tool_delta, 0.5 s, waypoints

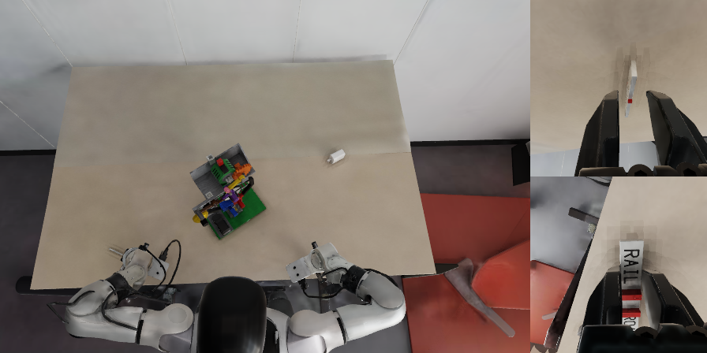R 154 1076 158, 0 100 0, -41 0 91, 14. L -380 1056 175, -41 89 18, -39 1 -92, 20. Camera 1092, 1 92 38, 100 -1 0

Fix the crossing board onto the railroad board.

R500500500500500500486 L500500518499500500499
